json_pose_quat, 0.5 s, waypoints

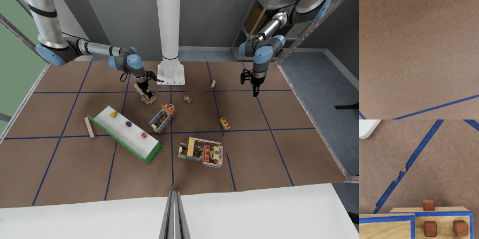R 290 -194 73, 1 2 -100, 80 60 2, 78. L 373 616 184, 12 44 -89, -94 34 4, 57. Camera 857 1 809, -41 7 -91, 6 100 5
{"right": {"position": [0.290, -0.194, 0.073], "rotation": [0.000, 0.450, 0.893, 0.009], "gripper": 0.078}, "left": {"position": [0.373, 0.616, 0.184], "rotation": [0.178, -0.554, 0.799, 0.151], "gripper": 0.057}}

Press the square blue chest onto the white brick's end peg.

{"right": {"gripper": 0.037}, "left": {"position": [0.360, 0.506, 0.194], "rotation": [0.151, -0.279, 0.942, 0.112], "gripper": 0.058}}
